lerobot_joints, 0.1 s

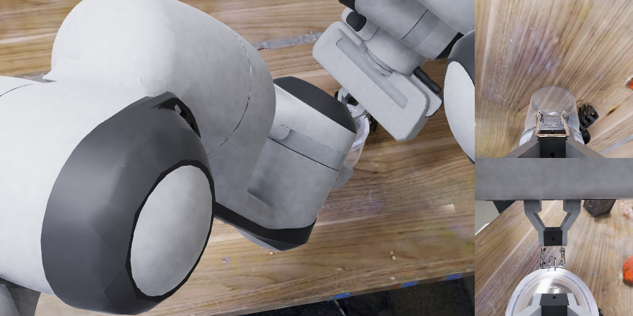R joints 20 31 -23 -115 49 114 -105, 529 -178 102, -25 54 -80, 91 42 0, 0. L joints -12 33 -30 -119 -78 179 -27, 500 -118 103, 25 -52 -82, 90 44 -1, 0. Camera 27 78 880, 51 -9 -86, -18 -98 0
{"right_j1.pos": 19.7, "right_j2.pos": 31.1, "right_j3.pos": -22.7, "right_j4.pos": -115.5, "right_j5.pos": 49.1, "right_j6.pos": 114.0, "right_j7.pos": -104.9, "right_grip.pos": 0, "left_j1.pos": -12.3, "left_j2.pos": 33.4, "left_j3.pos": -29.9, "left_j4.pos": -119.2, "left_j5.pos": -78.2, "left_j6.pos": 178.7, "left_j7.pos": -27.1, "left_grip.pos": 0}

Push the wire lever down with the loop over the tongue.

{"right_j1.pos": 20.4, "right_j2.pos": 31.6, "right_j3.pos": -22.6, "right_j4.pos": -117.1, "right_j5.pos": 49.5, "right_j6.pos": 116.9, "right_j7.pos": -105.8, "right_grip.pos": 0, "left_j1.pos": -7.3, "left_j2.pos": 37.8, "left_j3.pos": -34.6, "left_j4.pos": -117.5, "left_j5.pos": -88.2, "left_j6.pos": 181.0, "left_j7.pos": -11.7, "left_grip.pos": 0}
